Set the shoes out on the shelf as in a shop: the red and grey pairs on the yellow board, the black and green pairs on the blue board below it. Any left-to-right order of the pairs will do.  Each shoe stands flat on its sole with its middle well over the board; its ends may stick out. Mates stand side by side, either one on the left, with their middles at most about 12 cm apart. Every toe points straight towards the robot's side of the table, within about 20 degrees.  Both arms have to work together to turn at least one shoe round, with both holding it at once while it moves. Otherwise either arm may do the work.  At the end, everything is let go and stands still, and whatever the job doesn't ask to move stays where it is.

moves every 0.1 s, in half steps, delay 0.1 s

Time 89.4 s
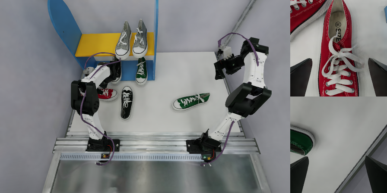C562 R613672376477589539587500550085 L411691368418556509512502599086

L489490504505498513500
L489490504503500513500
L489490504503500513500
L489490504503500513500
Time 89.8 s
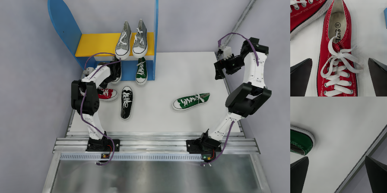C562 R613672376477589539587500550085 L410691368417555509511501599086

L489490504503500513500
L491490502503500513500
L493494503502500511500
L498496500501500506500
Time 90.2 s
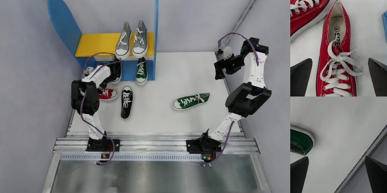C562 R613672376477589539587500550085 L409690368415552509511500599086

L500498500
L500500498
hold
hold
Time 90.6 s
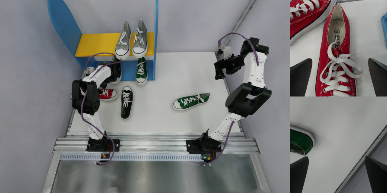C562 R613672376477589539587500550085 L409690368414550509511500599086

hold
L502504500
L502506500505500497500
L500512490502500498500
L500514480
L504514499511500496500
L508510520522500494500
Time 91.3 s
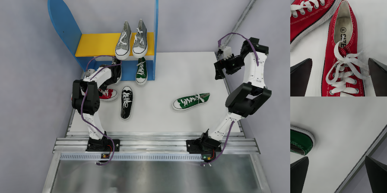C562 R613672376477589539587500550085 L408694365413549507511505599086

L508526528526500493500
L507550524522500494500
L504564509513500497500
L505568507507500497500
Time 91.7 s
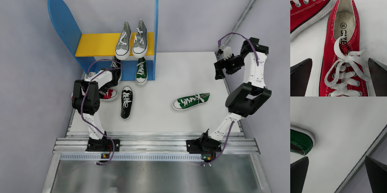C562 R613672376477589539587500550085 L409699364414550509511501599086

L505558507
L505548507505500497500
L503530507
L503528505501500494500
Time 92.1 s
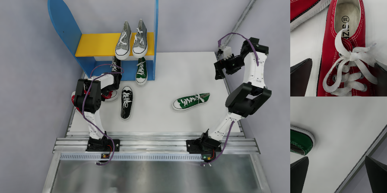C562 R613672376477589539587500550085 L409706364413547510512501599086

L503528505502498492500
L503528505502498490500
L503526503500498490500
L504518499498498489500
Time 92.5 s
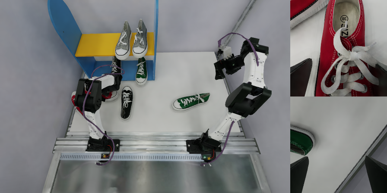C562 R613672376477589539587500550085 L408707364412546511512501599086

L502510490494498491460
L502502482488498491460
L503478484483502492460
L504452493483508492460
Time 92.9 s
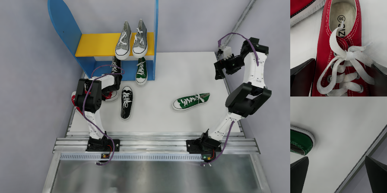C562 R613672376477589539587500550085 L409707365412546511512499599076

L507418508481526494460
L509384524485542493490
L511348523493560492490
L509326516501572494490
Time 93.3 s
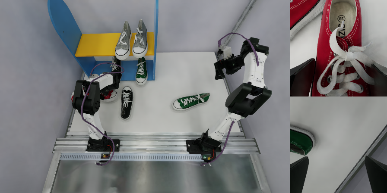C562 R613672376477589539587500550085 L410701364415550515523509597076

L508330500499584496490
L512338501498594498490
L519350506501602496490
L525354509503610495490
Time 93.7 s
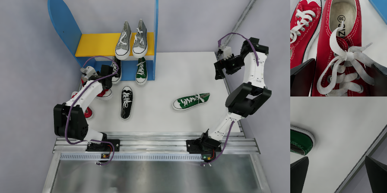C562 R613672376477589539587500550085 L411679361429555543557509582076

L532352513509614494490
L541348517514618491490
L546340522521620490490
L550322525527620487490
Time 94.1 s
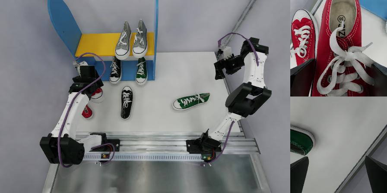C562 R613672376477589539587500550085 L412665357458563566587507549076

L532308533537604491490
L515302536542588497490
L504328540540562502490
L499360543538542506490
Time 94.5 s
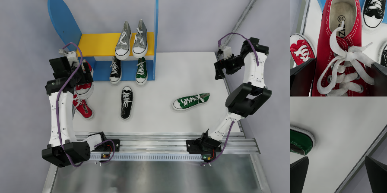C562 R613672376477589539587500550085 L410645359489560579599497515076

L509400533531530507490
L517418524530524504490
L516420520530520504490
L512418519531516507490
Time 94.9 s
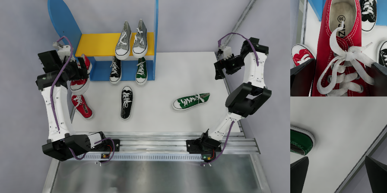C562 R613672376477589539587500550085 L409641362498559580600496506076

L510416521533514507490
L510414522533514507490
L508420522531512507490
L504432519527508506490
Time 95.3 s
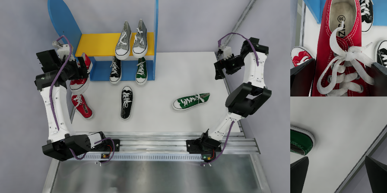C562 R613672376477589539587500550085 L410638362500557582600496503076

L503454517522506505490
L502474511514502503490
L499484504508500502490
L498492502
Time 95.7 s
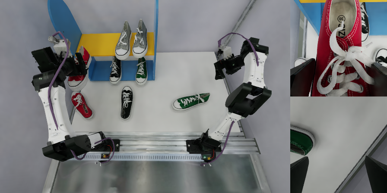C562 R613672376477589539587500550085 L411631364502549587600497499076

hold
L498504500
L498504500
L498506500
L498506500
L498506500
L498504500
L498504500
L498504500
L498504500
L491498512502494500490
L484490525505488503490
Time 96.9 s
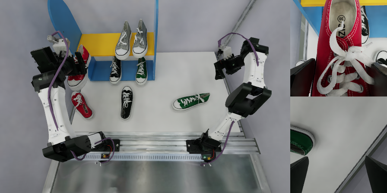C562 R613672376477589539587500550085 L411630364502547588600498499076

L483490562508486502490
L486492597510486502490
L496498632508490500490
L501500648506490499490
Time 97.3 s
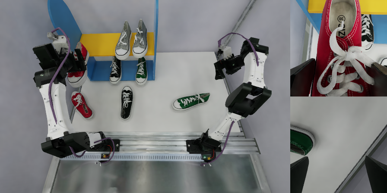C562 R613672376477589539587500550085 L409630372497546589600499504076

L501498651506488499490
L499494649508488500490
L500496643506488499490
L503500640504488499490
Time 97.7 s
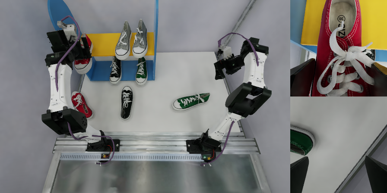C562 R613672376477589539587500550085 L409633394495547588600499506076

L506500634504490499490
L510504625504492501490
L512520586498494500490
L511534553492496498490
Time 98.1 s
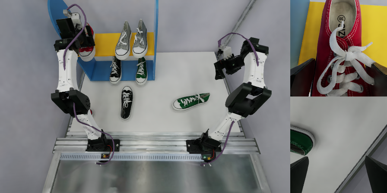C562 R613672376477589539587500550085 L409633417492543590600499509076

L508546520486498497490
L507546506486498497490
L506534499490498498490
L506524499492498498490
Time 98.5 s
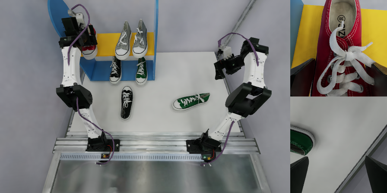C562 R613672376477589539587500550085 L410638422492547588600499510076

L506522499492498498490
L506522499492498498490
L506522499492498498490
L506522499492498498490
L506520499494498501514
L506520501494498501512
L503504503500500500511
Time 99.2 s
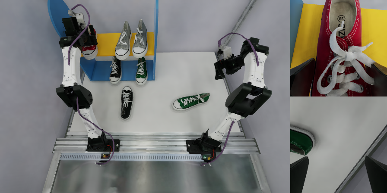C562 R613672376477589539587500550085 L410638422491547588599499511080

L503488507506500501500
L500456502516500501500
L499426496526500503500
L500412490528502502500
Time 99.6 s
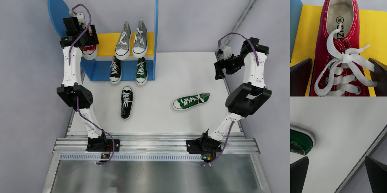C562 R613672376477589539587500550085 L410637423491545589599499511086

L502404480528502502500
L505414456522502503500
L507432438516502501500
L514456386506502501500
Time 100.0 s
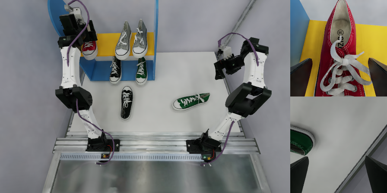C562 R613672376477589539587500550085 L410628421490536593599499511086

L518470346498502500500
L516480317492498498500
L511476312492494498500
L511516333476488497500
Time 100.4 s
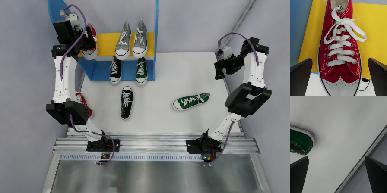C562 R613672376477589539587500550085 L413624401490537592599499511086

L510568357459482493500
L530622378441486489500
L548662379429490487500
L565672369425496486500
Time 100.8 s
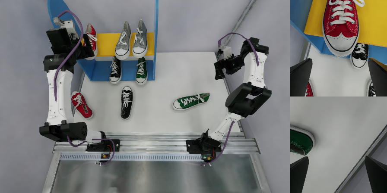C562 R613672376477589539587500550085 L416625381486546588599498517086

L573658356427498487500
L578642353433502488500
L582638356433502490500
L588644365431506489500
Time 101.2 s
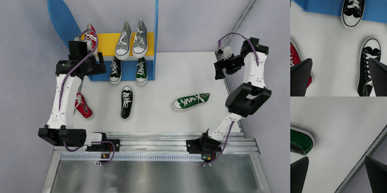C562 R613672376477589539587500550085 L430645364492572569599497515086

L592646374426508490500
L596648385420510491500
L600650394415514494500
L598650425413514498500
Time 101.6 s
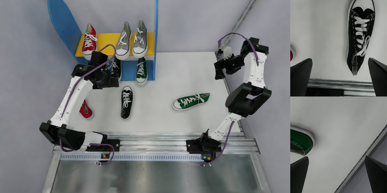C562 R613672376477589539587500550085 L446663350499589546600497508086

L594646444414516500500
L565618471436510501500
L547584492459504500500
L519546486478500497500
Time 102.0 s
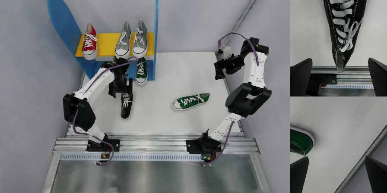C562 R613672376477589539587500550085 L460686346500599510600500500086

L506528481486500497500
L498520473486500499500
L495520466484500501500
L494520462484500501500
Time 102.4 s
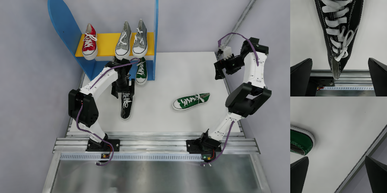C562 R613672376477589539587500550085 L462689348500600509600500500086

L494520462484500501500
L492520461481500502500
L492518461481500502500
L492518461481500502500
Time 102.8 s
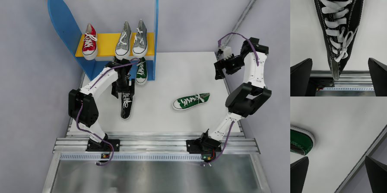C562 R613672376477589539587500550085 L462689348500600509600500501086

L491516463483500503500
L494512472487500501500
L495504483492500500500
L498500491
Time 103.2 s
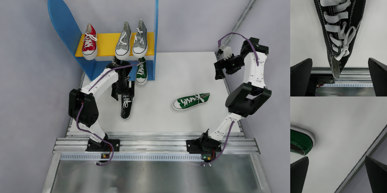C562 R613672376477589539587500550085 L461691345500600504600500501086

L499498496
hold
hold
hold
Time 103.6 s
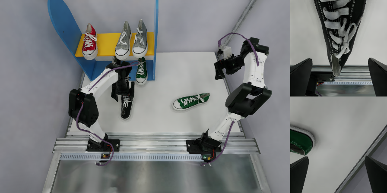C562 R613672376477589539587500550085 L461691344500600502600500501086

hold
L508512522511500496500
L515524544520500492500
L514562540518502494500
L511592533515502495500
L502606511506502499500
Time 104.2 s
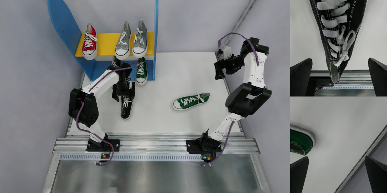C562 R613672376477589539587500550085 L462696345501600504600499501086

L497604497500502502500
L499574504
L502548511504502499500
L505526517507502497500
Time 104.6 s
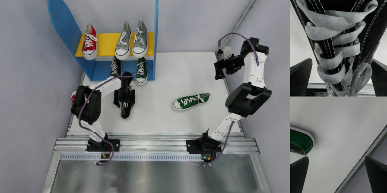C562 R613672376477589539587500550085 L460711341499600499600501501086

L503516517507502497500
L501510513
L500506510
L500504510
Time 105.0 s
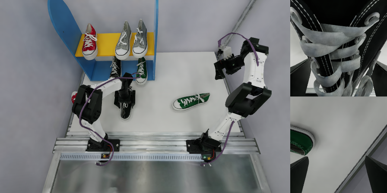C562 R613672376477589539587500550085 L460714341499600500600501501086

L500504508502502500500
L495496497498502502460
L491486486493502505460
L494462489495494505460
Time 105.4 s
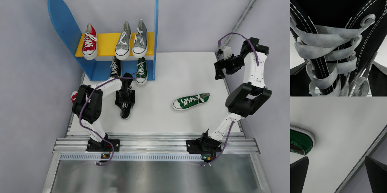C562 R613672376477589539587500550085 L461714341501600500600499501075

L497440493497484503460
L528430496502460502460
L560426507512438501460
L600436499516424499490
